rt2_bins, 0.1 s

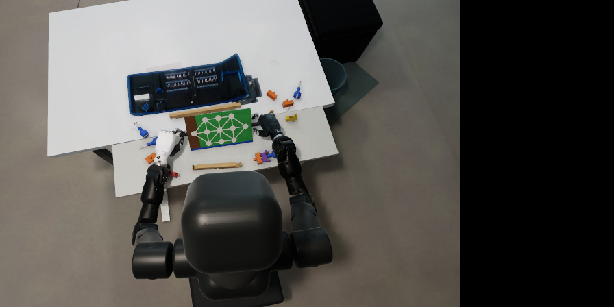R 516 -138 44, 27 65 -71, 92 5 39, 38, tips -33 85 168, -36 143 179, -33 94 115, -52 95 113, -70 99 108. L 486 173 59, 57 -64 -52, 69 2 72, 15, tips 3 93 163, 5 133 174, 14 99 112, 32 102 111, 50 107 111. Camera 25 -5 1151, 31 -2 -95, -8 -100 -1

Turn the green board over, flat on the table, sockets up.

0 128 129 129 125 149 127 123 128 128 128 128 128 128 128 128 128 128 128 128 128 128 128 129 129 128 129 128 130 255 128 128 128 128 128 128 128 128 128 128 128 128 128 128 128
